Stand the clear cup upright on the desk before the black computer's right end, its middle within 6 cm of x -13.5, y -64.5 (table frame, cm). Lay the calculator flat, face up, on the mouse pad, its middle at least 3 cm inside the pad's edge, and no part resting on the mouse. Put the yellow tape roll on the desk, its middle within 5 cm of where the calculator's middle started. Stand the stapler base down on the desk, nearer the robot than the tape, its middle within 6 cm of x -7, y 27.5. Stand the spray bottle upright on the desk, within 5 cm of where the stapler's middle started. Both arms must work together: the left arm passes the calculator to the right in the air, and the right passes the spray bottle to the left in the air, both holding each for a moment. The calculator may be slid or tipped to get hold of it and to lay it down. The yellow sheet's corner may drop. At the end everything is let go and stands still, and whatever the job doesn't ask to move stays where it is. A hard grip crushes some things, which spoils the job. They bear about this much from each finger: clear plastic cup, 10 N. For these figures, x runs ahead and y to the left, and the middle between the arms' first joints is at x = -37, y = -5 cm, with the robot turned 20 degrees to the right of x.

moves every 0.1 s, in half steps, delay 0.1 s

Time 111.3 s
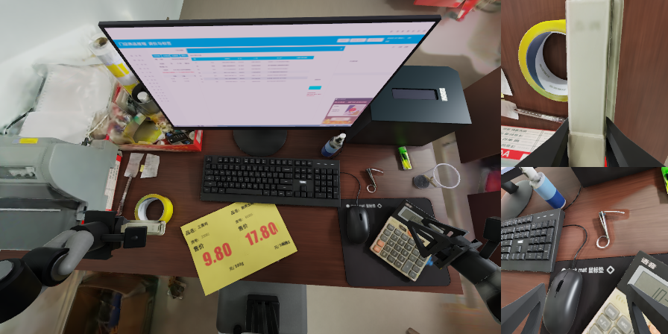C575 R595631257465553577591537517069e611531177 L411637242501599516496516401026e410521177

R401478580545480470500 L460520414
R401478578545482470500 L471540431500498500490
R411494578535484476496 L486564461
R429510579527488483500 L503580482
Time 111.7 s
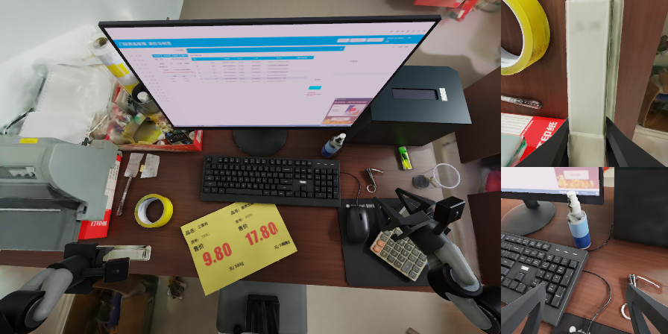C575 R577627273464536586593509535068e612542187 L403643227499599516499516401026e411520174

R443528575516492489500 L514568501
R447544568508496496500 L514552501
R455552566 L506536502
R459556566 L500532500
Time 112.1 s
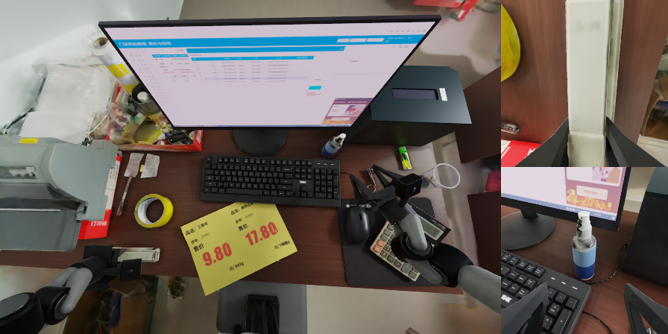C575 R569634288464530588592500538066e610555198 L404653228500599516498516401026e409526181

R464550554 L506520502
R466540542 L506510502
R477524519 L502504502500502500520
R486512505 L502502504500502500520
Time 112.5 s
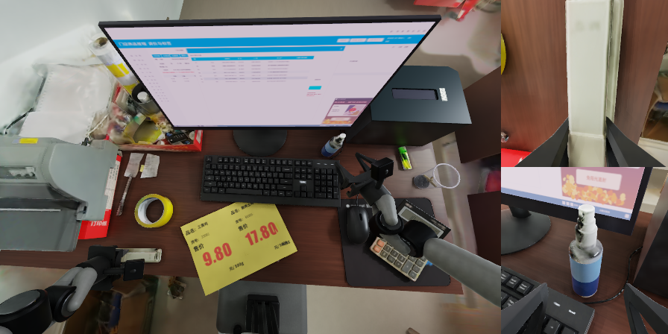C575 R564641297463530588592499538066e607564205 L404656227501599515498515401027e408528183

R494504498 L502502504502502500518
R496504498
R496504498
R496504498
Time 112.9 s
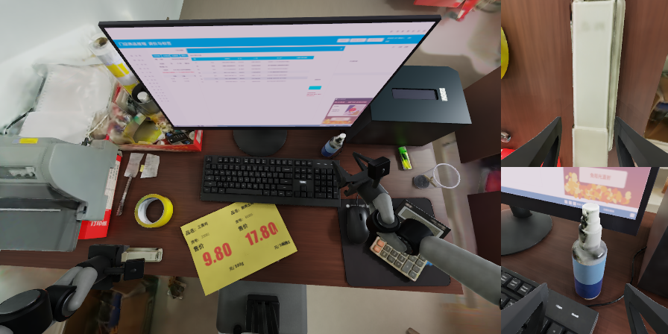C575 R564641297463530588592500539066e606565205 L405656227501599515497515401044e408528183

hold
hold
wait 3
R497504516 L500488498
R495508532 L500474496
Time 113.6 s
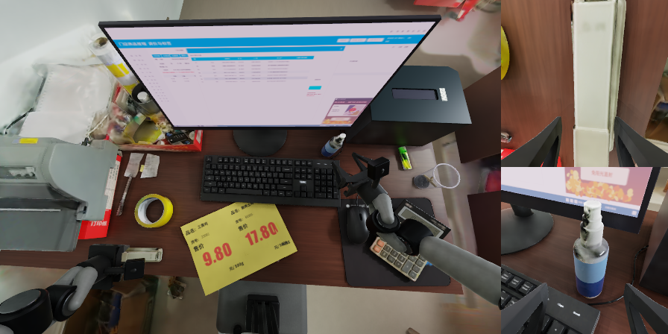C575 R564642298463531588592500539066e606566206 L405656228501599516497516401044e409527182

R488508541 L500454490
R482510539 L499442484
R480514535500498502495 L499438480
R480512535500500502495 L501440478
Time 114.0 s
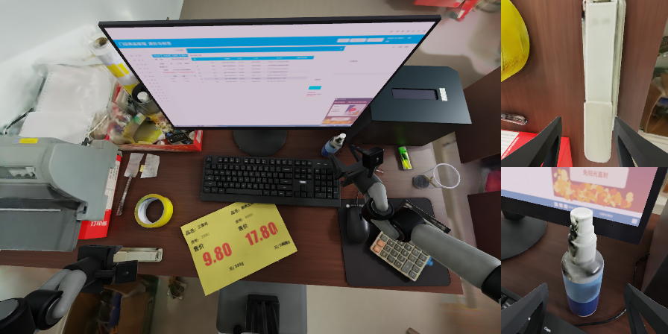C575 R562644306463530588592500539063e603570210 L404645227500599517496517402044e411521175

R479512531500500502495 L501452482
R477510531 L501464484
R485508519500498500460 L503482486
R492502504500498500460 L504492490
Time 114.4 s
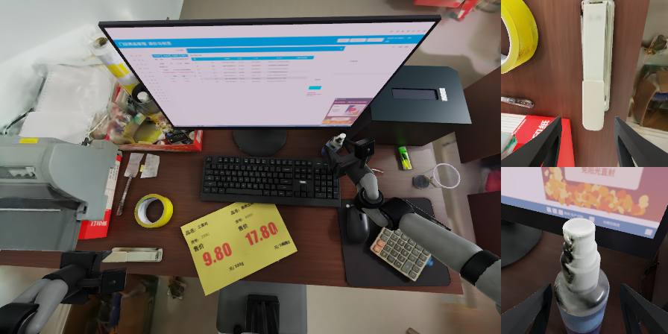C575 R559646312463530588592501539044e600573213 L404638226500599517497517401044e414517168

R496500498500500500460 L506498492
R498500500500500500463 L506500494
R498500500500500500463 L506500492
R500500498500500500463 L506500492
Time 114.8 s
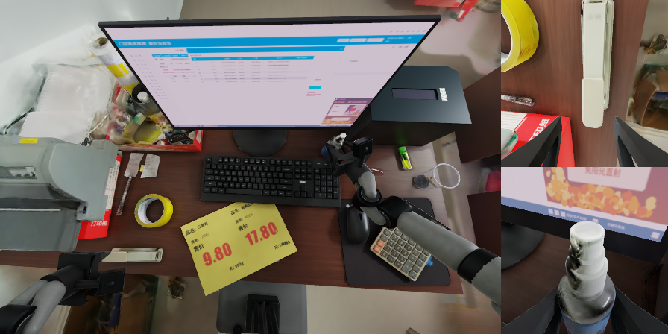C575 R559646312463530588592501539038e600573213 L404637225500599516497516401044e414516168

R500484490 L504500496
R497468484
R503460480
R508452490
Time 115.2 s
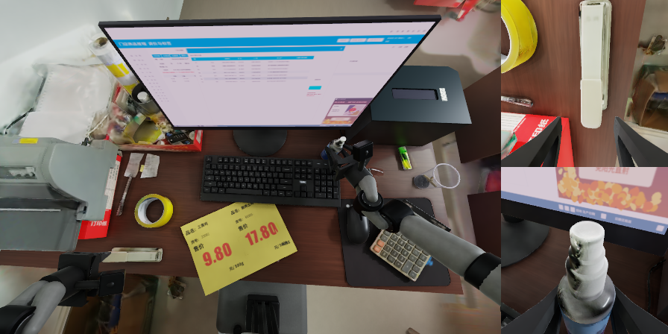C575 R558644308462532587592502540038e601570211 L404637225500599516497516401044e414516167

R508456494
R506468494
R504482496
R502482498
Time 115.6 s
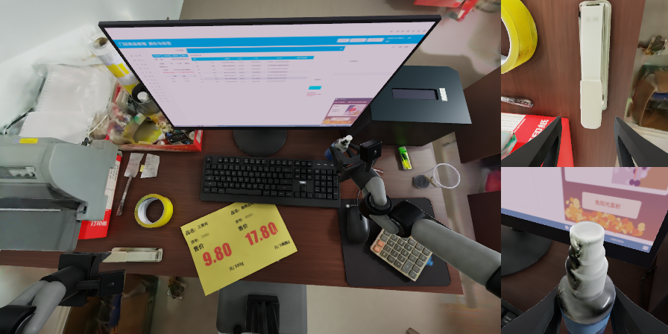C575 R559638306462531587592501539038e604565210 L404637225500599516497516401044e414516167

R502480498
R502478498
R504480500
R504482500
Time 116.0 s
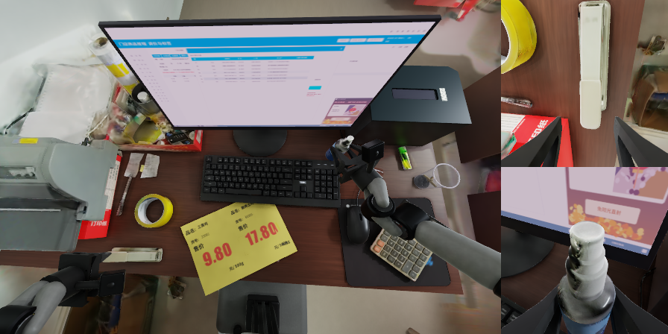C575 R559636305462531587592501539038e605564209 L404637225501599516497516401044e414516167

R502482498
R502482498e508494490
R504486500e508498492
R504490504
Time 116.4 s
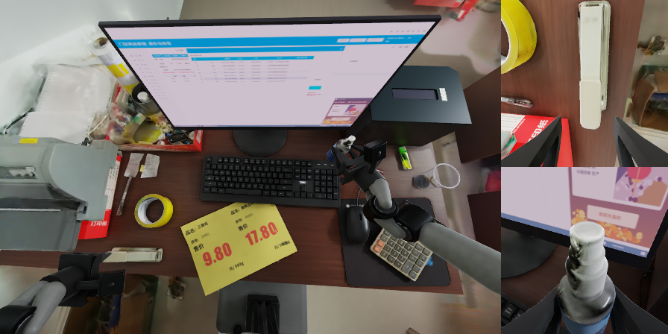C575 R559633305463531587592501539038e606562208 L404637225501599516497516401044e414516167

hold
R500496500
R500494502
R500494502
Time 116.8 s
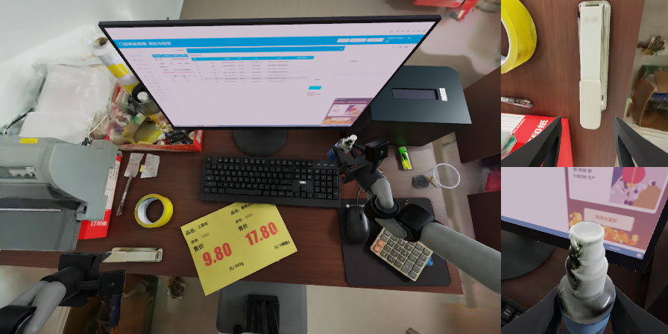C575 R559634305463531588592501539038e606562207 L404637225501599516497516401044e414516167

R500494502
R500496502
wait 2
R487490483 L519498511498500492500
R474484465 L539496522497500486500
R449482440498494500490 L568492545497502476505
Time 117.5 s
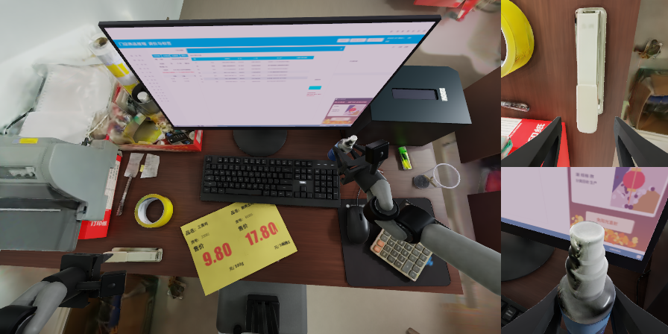C575 R556632301463531588592501538038e607561206 L407638224505599513499513401044e413517169

R441474431500492500490 L591488564499506468505
R423474435502474500490 L603488572498508464505
R412482446502458498490 L605490567496506464500
R402490454500442500490 L605490567494504464505
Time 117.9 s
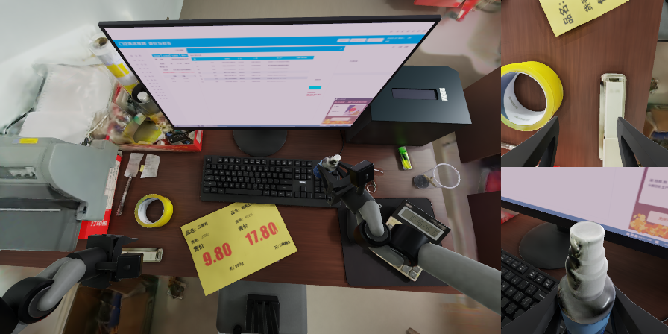C575 R541628287449531580585501553038e607558205 L428635237530595510499511401050e411520175

R396492459500436500490 L603492564494504464500
R394498461500434500490e493514516 L605492561494506462505
R392500461500432500490e487522525 L607492563494506462500
R398500460500436500490 L607492563494506464505
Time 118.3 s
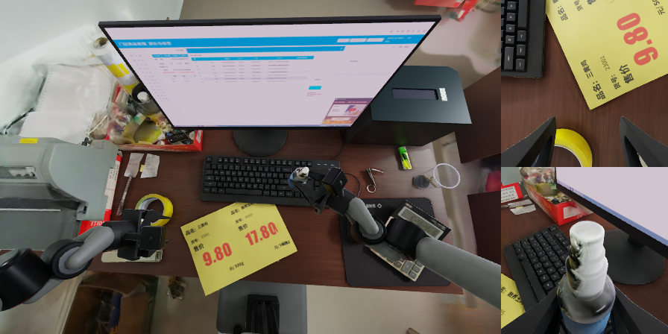C575 R520625280418529549551500586038e606558208 L448632249554584505499507400055e408527187

R398506454498436498490 L609492561494504462500
R412498466500446500490 L609492561494504462505
R427492477502454502490 L609494561494506462500
R447498482500466500490 L607492559494506464505
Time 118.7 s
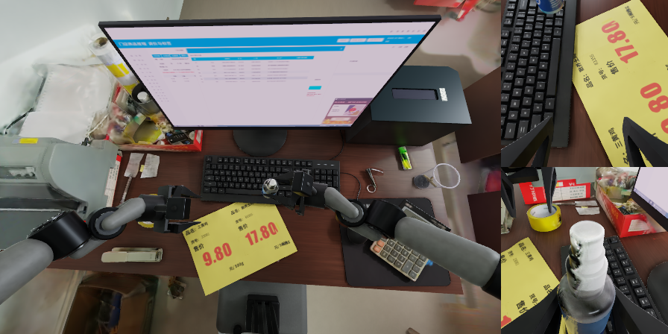C575 R502626272406530514515500599038e601562214 L469630261574567500497503400060e408537200

R461502484498476498490 L605492555494504464500
R480500493500488498490 L584494542495504472500
R492500498 L564496533495502478500
L533498519497500488500
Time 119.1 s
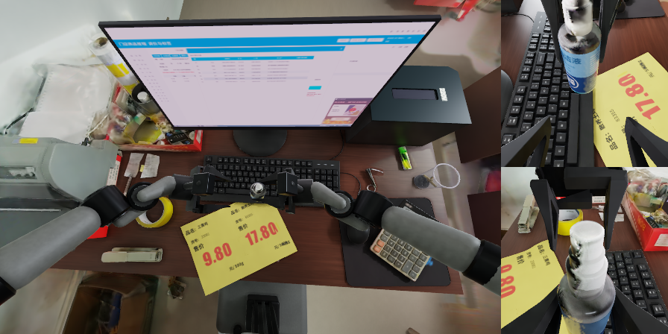C575 R497626270405530505505500600038e599564217 L486628270586551496495500400063e410547209

L512500509
L502500506
L498500506
L500500506
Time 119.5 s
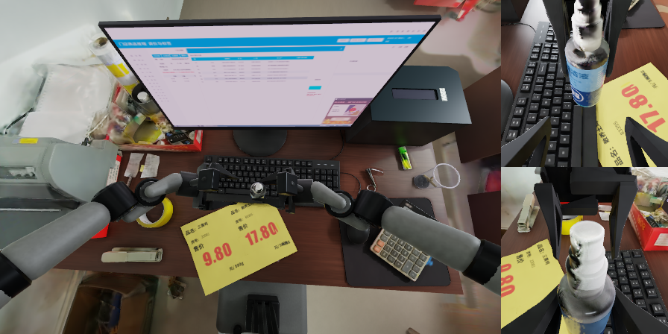C575 R498626270405531505505500600038e598564217 L487629270587550495495500400063e411550211

L502498506
L502498504
hold
hold
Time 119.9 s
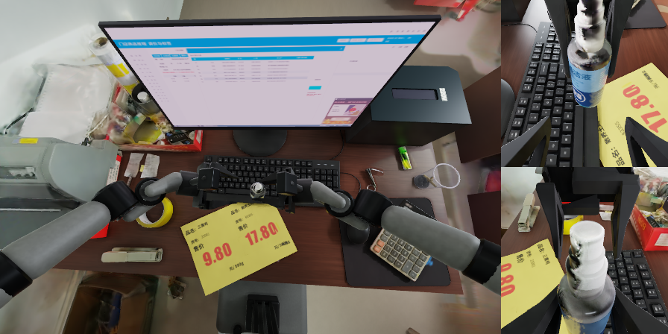C575 R497626270405531504505500600038e598564217 L487628271587550496495500400063e411551211

hold
L516508499
L532518499
L544526496502500502500
L542530494
L526520495
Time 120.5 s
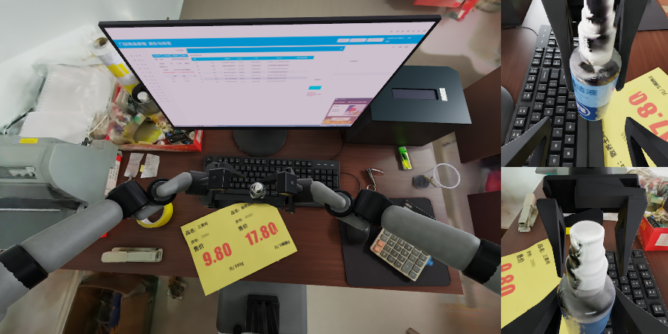C575 R497626270405531504504500600038e598564217 L494631272587549497495502400063e412553213

L524520491
L522522493
L524522491
L516518491
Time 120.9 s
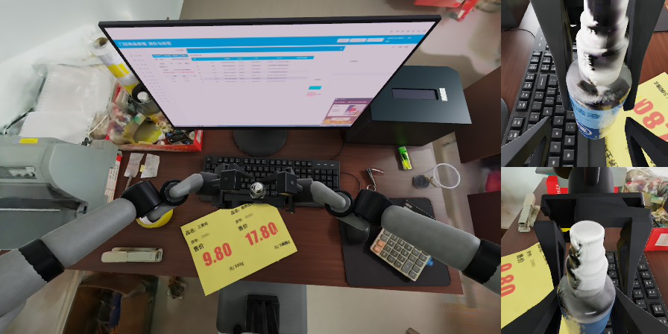C575 R497626270405531504504500600038e598564217 L499633271587549497495502400063e414556215

L510516494498500502495
L508516496498500502495
L508518496
L508516498
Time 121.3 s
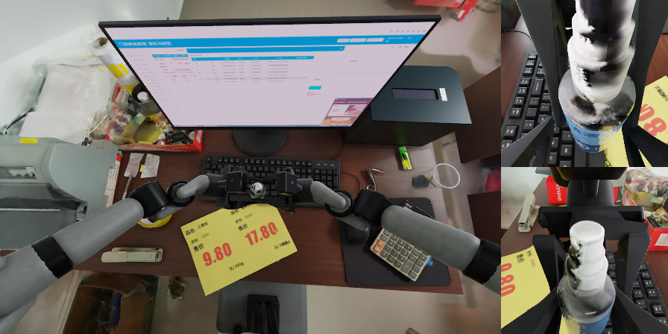C575 R497626270405531504504500600038e598564217 L502635271588548496494501400058e415558217

L508514498
L508512498
L506512498
L502512498500498504460
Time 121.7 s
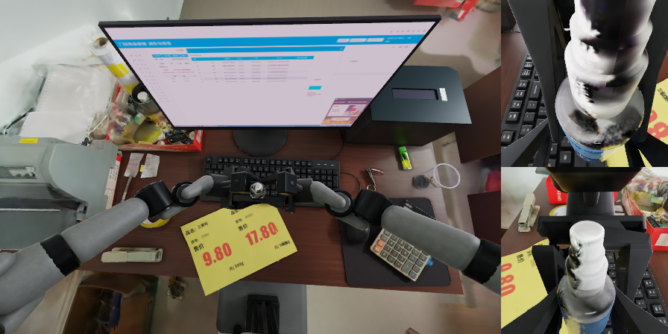C575 R497626270405531504504500600038e598564217 L504636271588548496494501400058e415559217

L498512498500498504460
L494508500500498504460
L494508500500498504460
L494508500500498504460
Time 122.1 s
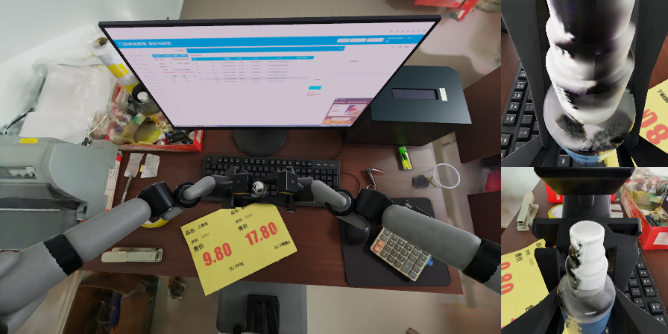C575 R498626270405531505505500600038e598564217 L504636270588548496494501400044e416559217

L494508500
L494508500
L494506500
L496506500
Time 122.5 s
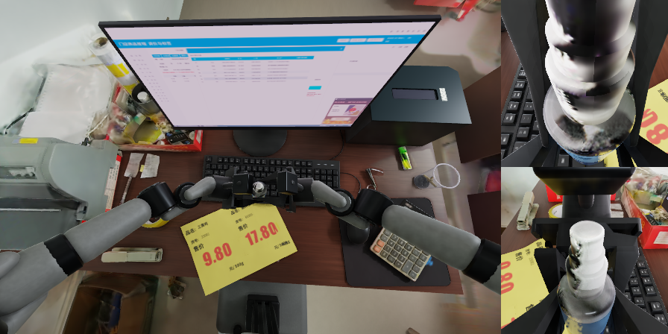C575 R498627270405531505505500600038e598564217 L504636270587549496494501400043e416560217

L496504500
L496504500
L496502500
L496502500
L496502500500500500514
L498502500500500500510
L498502502500500500509
L506494498
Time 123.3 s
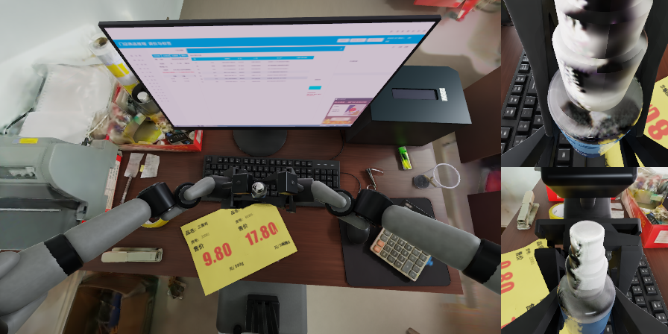C575 R498627270405532505505500600038e598564217 L503638271586550497496501400051e416560217

L508492498
L506492498
L504494498
L502498498
L498504498
L496506498
L496504500500500500460
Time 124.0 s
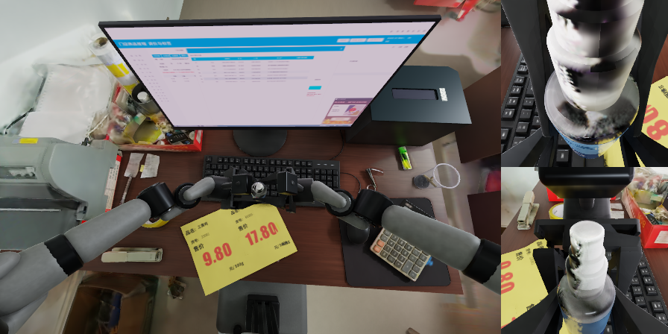C575 R498627270405531504505500600038e598564217 L503638270587550496495501400051e416560217

L500500500500500500460
L500498502500500500463
L500500502500500500464
L500500502500500500464
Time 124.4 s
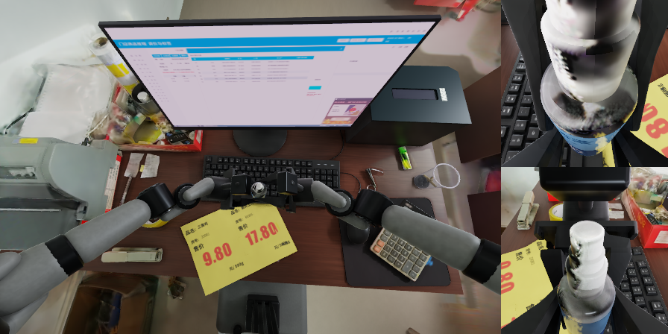C575 R498627270405531505505500600038e598564217 L503638270587550496495501400038e416560217

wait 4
R500498500500500500528
R500500500500500500528
R500498500500500502525
R502500502500500500506
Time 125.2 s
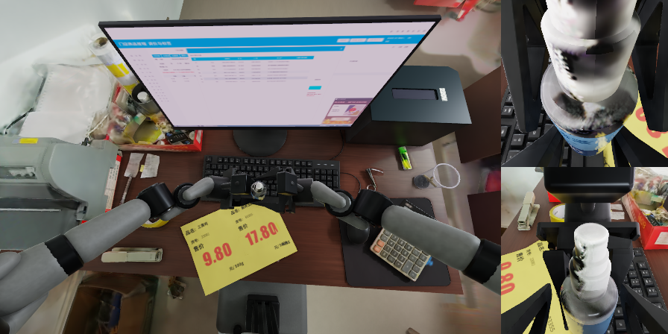C575 R498627270405531504505500600064e598564217 L503638270587550496495501400037e416560217

R502502502
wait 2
R518494499 L478500501
R532490499 L454500502
R560482501 L423502513502488500490
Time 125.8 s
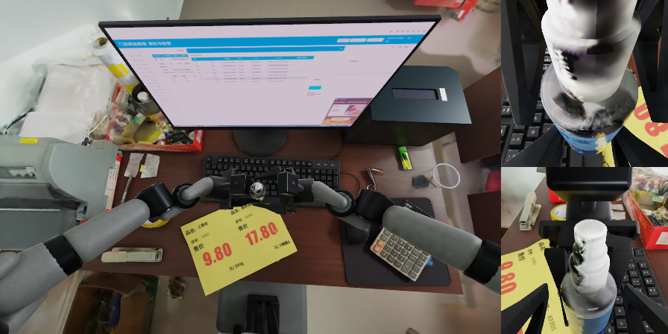C575 R500626270405531504504500600064e600562216 L500638270587549495494501400037e415559216

R574474499 L407504524500478500490
R582472498 L402506538500462500490
R582472500 L402506550500450500490
R564476501 L402506552502446500490
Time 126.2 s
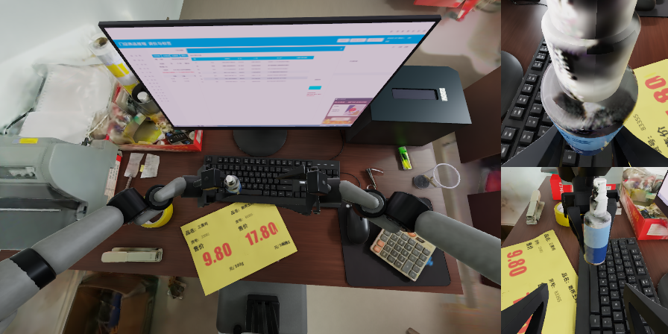C575 R515622269405531504504501600064e605556210 L481640277585550515518500402037e411556211

R548480500 L402504552502446500490
R524488499 L400504554502444500490
R506494500 L400504554502444500490
R500496500 L402506552500446500490
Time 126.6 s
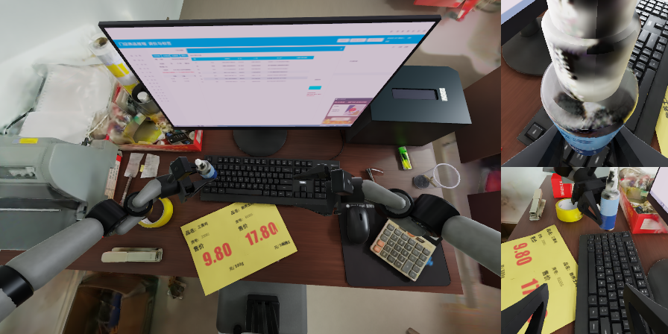C575 R522620269405532505505500600064e607552207 L462641288574549547553500415037e409555207

R498496500 L400506550500446500490
R498496500 L412516546500452502490
R498496500 L422528537500458502490
L457554518498476502490
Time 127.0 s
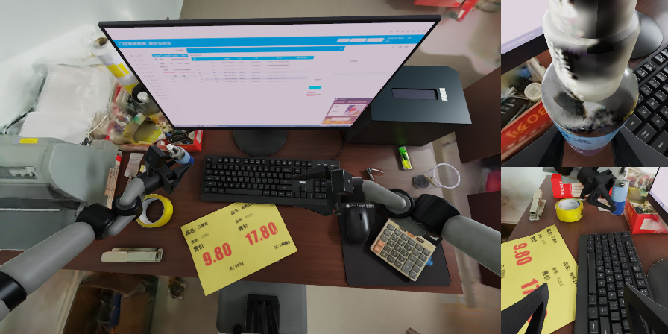C575 R522620269405532504505500600064e607552207 L443643298553549569579501438037e409557207

L490570506500492500490
L508562500
L510544500
L508528502
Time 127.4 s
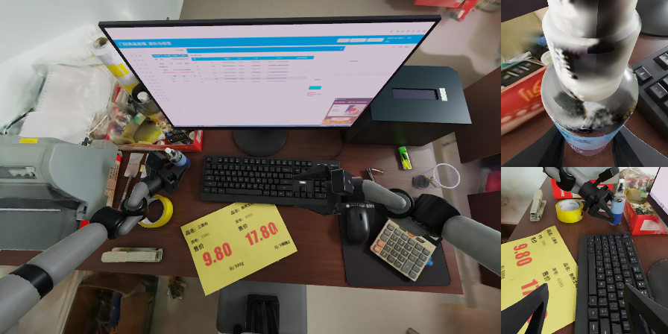C575 R522619269405531504505500600064e607552207 L441656297550551570581500442037e410565208

L506516508
L508508504
L508500502
L506498502500500498526
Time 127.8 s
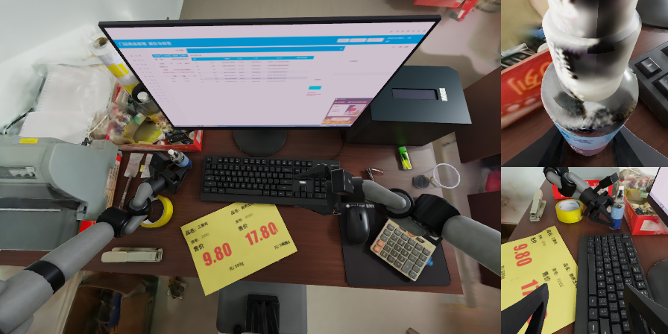C575 R522619269405531504505500600064e607552207 L441658298550550571581501442037e411568209

L504498502500500498526
L504500500500500500523
L504500500502500500505
hold
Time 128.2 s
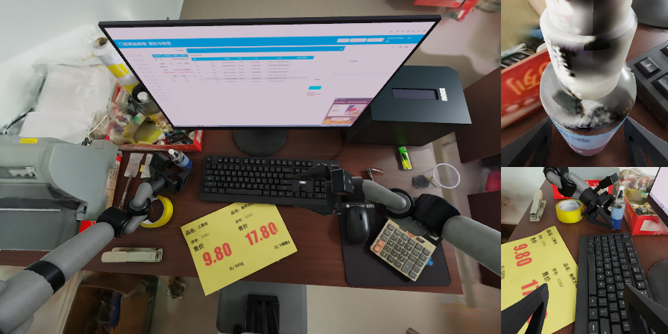C575 R522619269405531504505500600064e607552207 L441658298550550571581500442061e411568209

hold
hold
hold
hold
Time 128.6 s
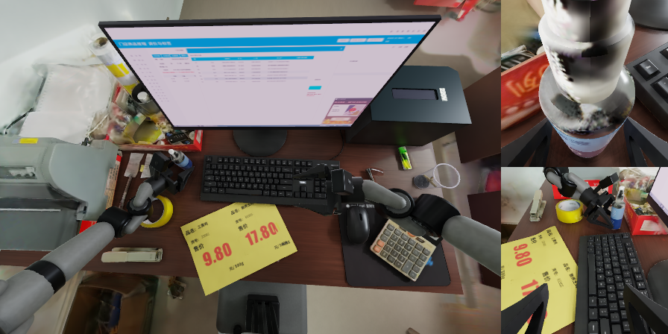C575 R522619269405531504505500600064e607552207 L442658299550549571581501442061e411567209

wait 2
L489490484
L479480469
L462468454
L448460450
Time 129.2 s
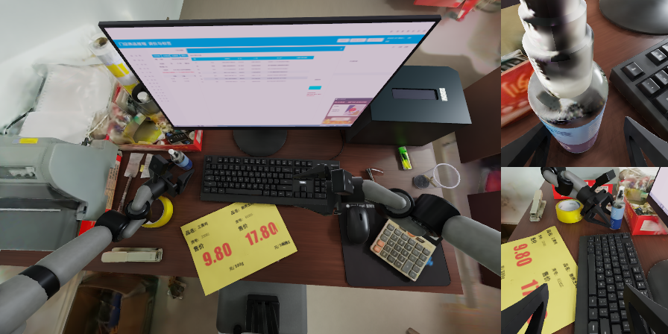C575 R522619269405531504505500600064e607552207 L441655293552548571581500441061e409563206

L452438456
L460422464
L469426475
L473440481
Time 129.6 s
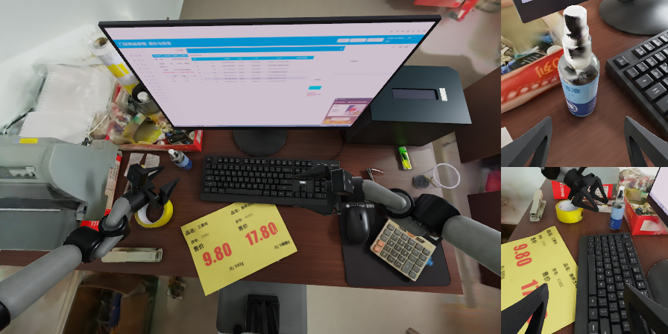C575 R522619269405531504505500600064e607552207 L434642286551549571581501442061e406552201

L487468489
L494490492
L498500494
L500502494
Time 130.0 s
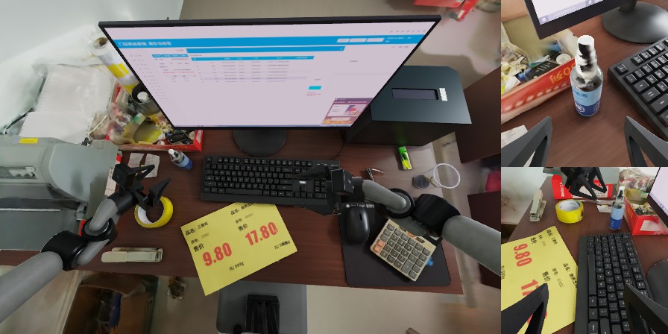C575 R522619269405531504505500600064e607552207 L432638285550548572581502442061e405547198

L500502494
L500502494
hold
hold
hold
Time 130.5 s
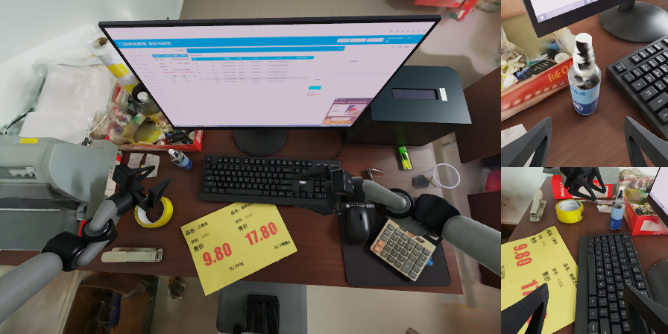C575 R522619269405531504505500600064e607552207 L432638285551549571581501442061e405546198

hold
hold
hold
hold
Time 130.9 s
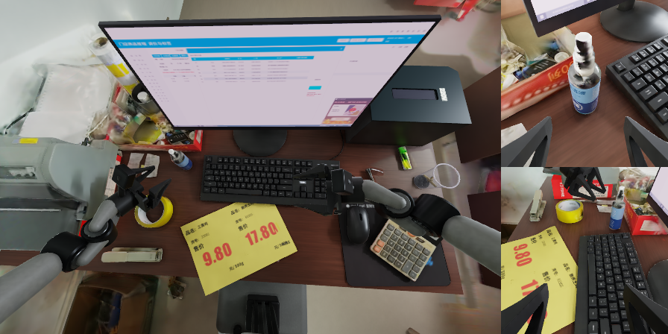C575 R522619269405531504505500600064e607552207 L432638284551549571581501442061e405546198

hold
hold
hold
hold
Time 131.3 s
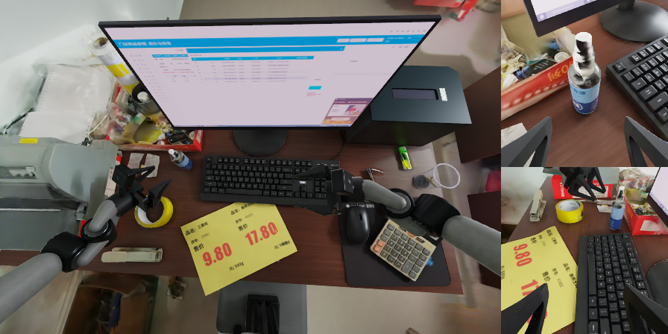C575 R522619269405531504505500600064e607552207 L432638284551549571581501442061e405546198

hold
hold
hold
hold
